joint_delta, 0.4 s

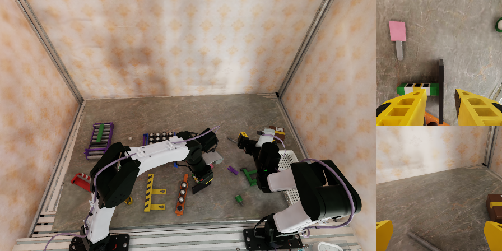R joints 4 88 15 61 10 10, 373 -307 128, 97 -10 -21, -13 -98 -13, 93. L joints -51 118 91 -50 15 4, 224 -76 76, -7 -32 -94, -86 -47 23, 31. Camera -119 16 833, 62 -4 -78, -5 -100 2

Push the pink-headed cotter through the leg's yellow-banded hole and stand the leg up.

L488521474557493489499
